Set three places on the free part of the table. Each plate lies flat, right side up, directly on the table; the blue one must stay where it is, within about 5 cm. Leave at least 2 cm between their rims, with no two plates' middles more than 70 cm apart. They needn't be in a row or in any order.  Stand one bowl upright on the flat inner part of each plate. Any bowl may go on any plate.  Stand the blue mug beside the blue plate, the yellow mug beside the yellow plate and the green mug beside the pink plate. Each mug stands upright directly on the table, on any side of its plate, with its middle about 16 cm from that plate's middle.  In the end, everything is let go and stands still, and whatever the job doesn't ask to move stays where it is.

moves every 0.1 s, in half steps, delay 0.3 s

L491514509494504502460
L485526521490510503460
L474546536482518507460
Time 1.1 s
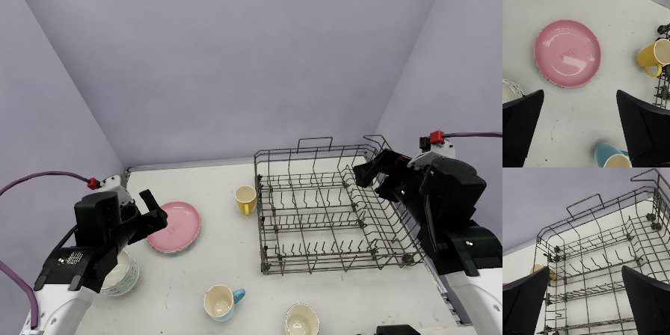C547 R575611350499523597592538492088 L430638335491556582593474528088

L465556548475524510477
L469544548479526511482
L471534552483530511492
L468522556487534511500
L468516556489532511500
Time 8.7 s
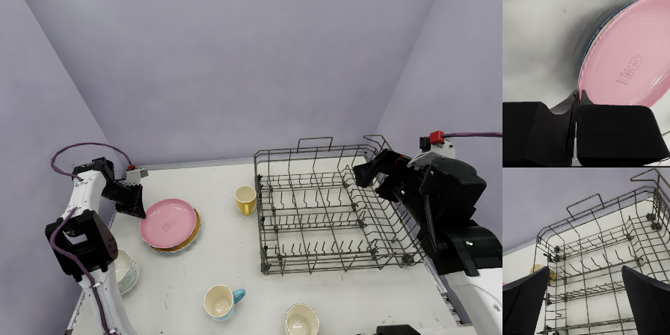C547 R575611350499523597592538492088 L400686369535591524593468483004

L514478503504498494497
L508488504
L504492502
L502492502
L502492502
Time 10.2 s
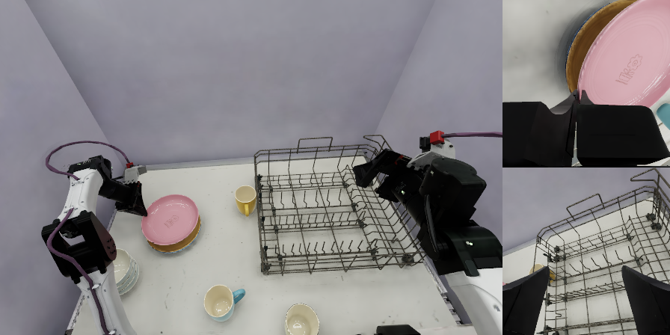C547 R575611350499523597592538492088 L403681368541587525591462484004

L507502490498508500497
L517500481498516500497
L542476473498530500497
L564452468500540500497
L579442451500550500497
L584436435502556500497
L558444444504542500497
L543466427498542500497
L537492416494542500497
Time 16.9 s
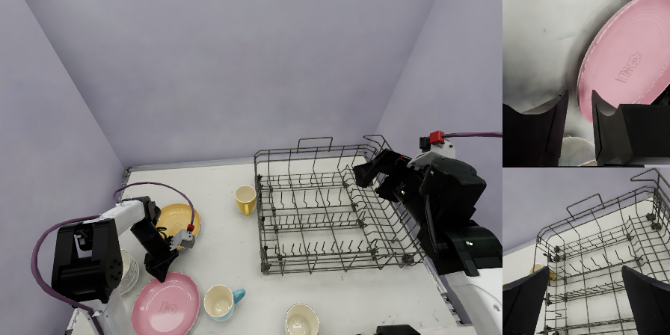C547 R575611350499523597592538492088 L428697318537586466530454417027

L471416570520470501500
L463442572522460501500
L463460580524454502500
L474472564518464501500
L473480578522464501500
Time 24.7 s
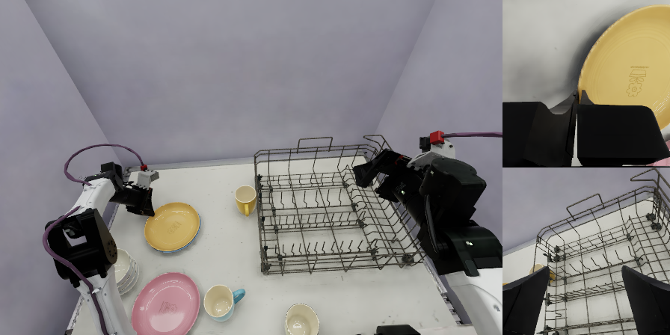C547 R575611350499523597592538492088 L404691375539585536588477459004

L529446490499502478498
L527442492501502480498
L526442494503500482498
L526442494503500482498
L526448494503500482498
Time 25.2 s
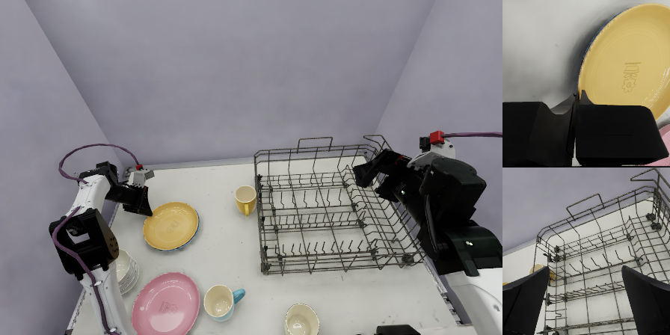C547 R575611350499523597592538492088 L403692375546583531586468461003

L526454496503500484498
L524464496503500486497
L518472495503500490497
L512478497
L506480500
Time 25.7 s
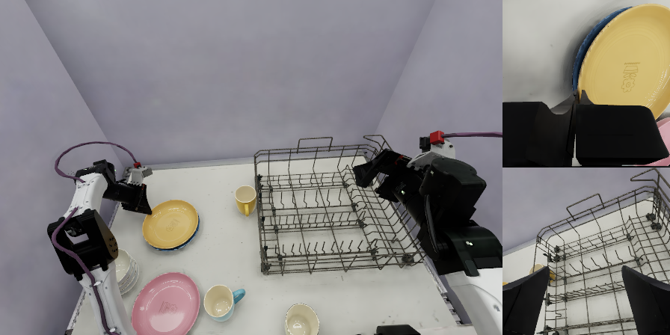C547 R575611350499523597592538492088 L404688375550581531584464460003

L502484502
L500488500
L500494500
hold
L500508498
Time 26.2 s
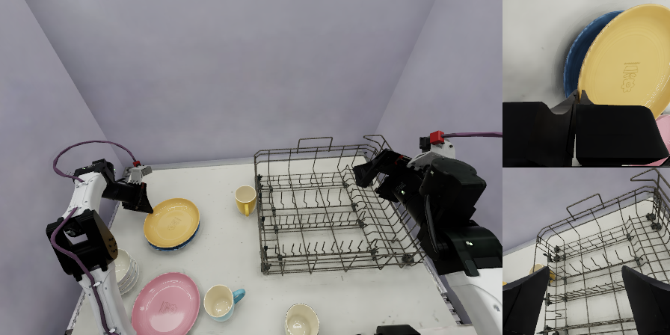C547 R575611350499523597592538492088 L406685374553579532583461459003

L500512498
L500512498
L500510498
L500510500
L500508502
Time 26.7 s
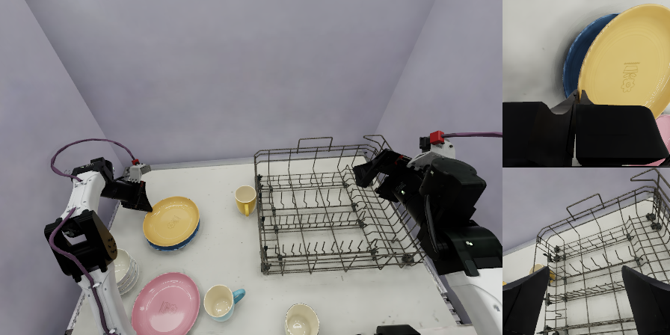C547 R575611350499523597592538492088 L406683374552579533583462459003

L500506502
L500506502
L500506500
L500506500
L509504511498492500497
L519498521498486500497
L536484540496472498497
L546466557498460500497
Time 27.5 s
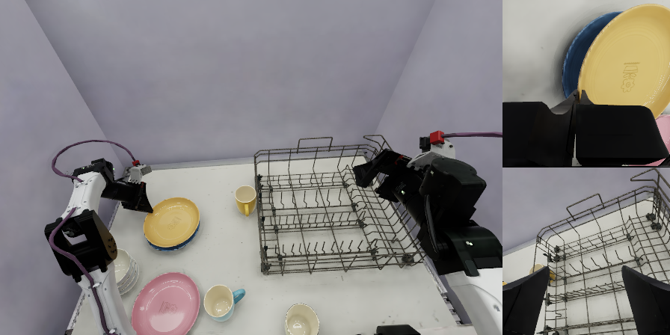C547 R575611350499523597592538492088 L406684374552579532583461460003

L543462553500466502497
L544462561502460504497
L542466567502456504497
L530474564504458506497
L529484574503454508497
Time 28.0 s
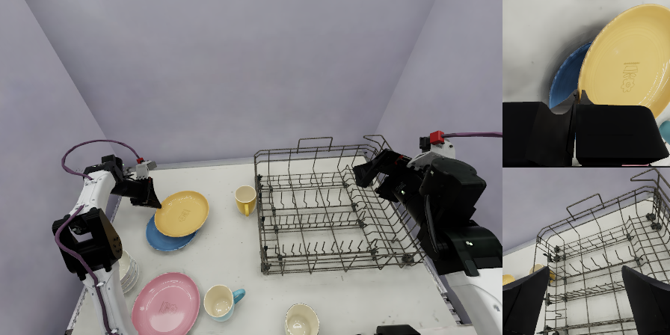C547 R575611350499523597592538492088 L414684379550579536586456475003

L535492582505452508497
L529492582507456508497
L534500588509454509497
L536510592510450507497
L526514590511454509497
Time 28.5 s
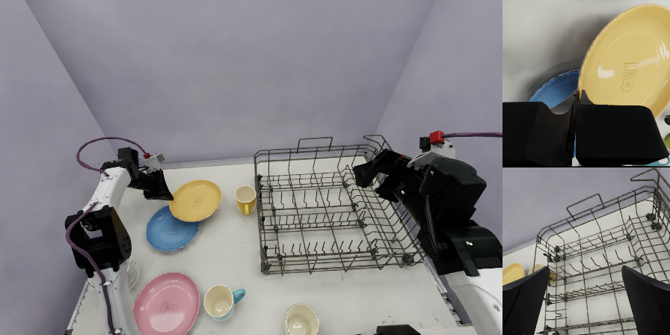C547 R575611350499523597592538492088 L423683388541581542590456497003

L539522585511456509497
L543528577511458509497
L546528569513460509497
L534538560513468509497
L519542553515474509497
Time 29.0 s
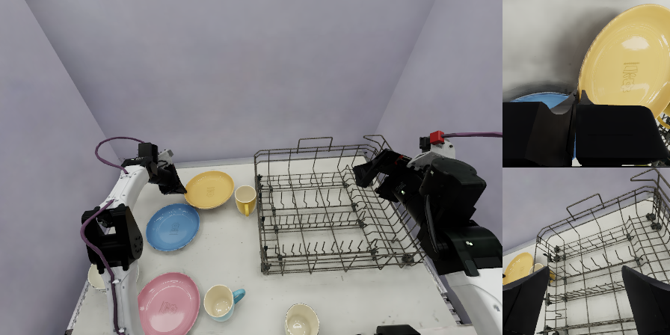C547 R575611350499523597592538492088 L433684395532582547588456516003

L501536554517480509497
L499532554519486509497
L494524556521490509497
L492522556521492509497
L491524554521494509497
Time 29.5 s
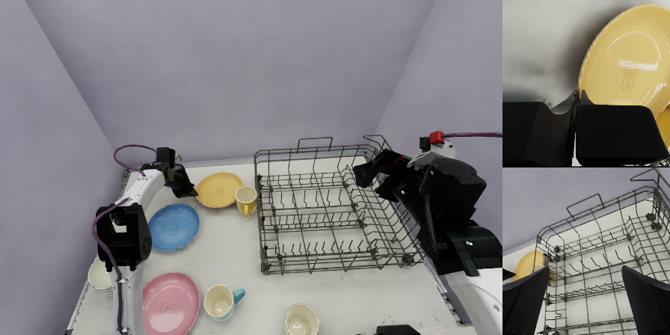C547 R575611350499523597592538492088 L442691396524584548585458531003

L489526551519494511497
L489526549519494511497
L489524549519494511497
L489520547519496511497
L489520543517496511497
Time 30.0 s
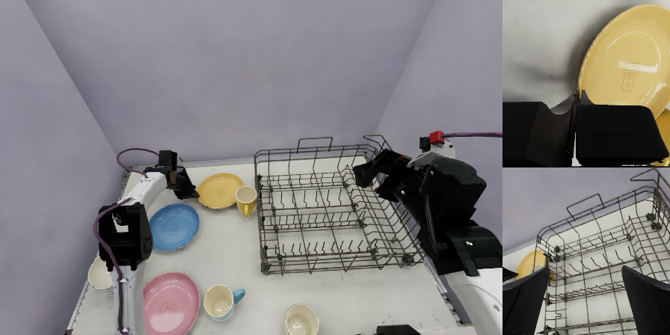C547 R575611350499523597592538492088 L442694397523584549584458533003

L489518541515496511497
L489518539515496511497
L489518539515496511497
L489518539515496511497
L490516537513496511497
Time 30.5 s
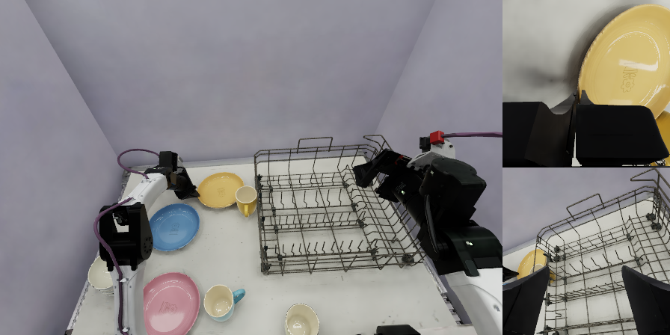C547 R575611350499523597592538492088 L442695398523583551584457533003

L488514529511496509497
L487512519505496508497
L487510511504496506497
L490510503
L492510501
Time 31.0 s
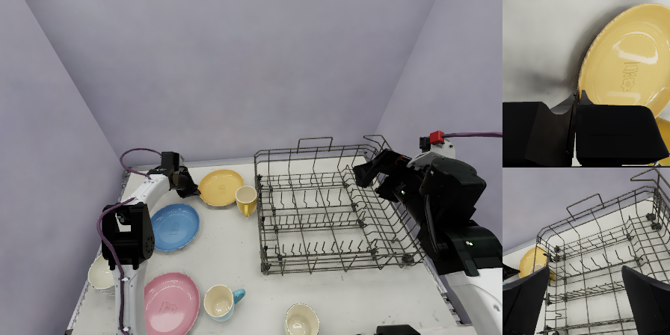C547 R575611350499523597592538492088 L443696402521580556585457530003

L492510497
L494510496
L494510496
L494510496
L496510496
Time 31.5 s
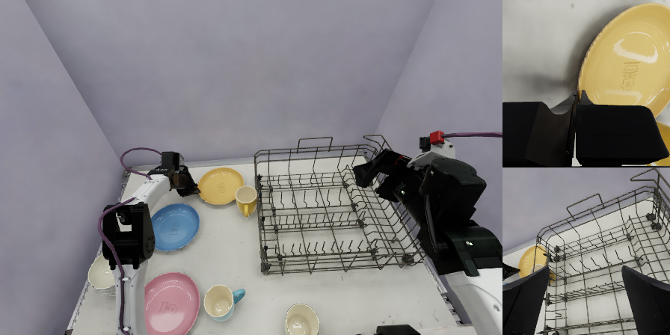C547 R575611350499523597592538492088 L442696404519579558585457530003

L496508496
L496508496
L496508496
L496508496
L498508496
L498508496
L498508496
L498508496
L498508496
L498508496
L498508496
L498508496496500502525
L498508496496500502525
L498506496496500502522
L504484496
L500500500500500500500
L500500500
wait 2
